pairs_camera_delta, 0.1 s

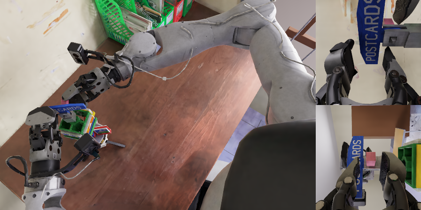R -237 -14 555, -80 55 -22, 0 36 93, 32. L -266 24 509, -15 -92 37, 1 37 93, 42. Camera 903, 0 -36 -93

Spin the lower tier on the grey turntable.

R: position x=+9 y=-7 z=+3 rotation rx=+0.0 ry=+0.0 rz=+0.1 grip=+1 | L: position x=+1 y=+11 z=-4 rotation rx=+0.0 ry=-0.1 rz=-0.1 grip=+1
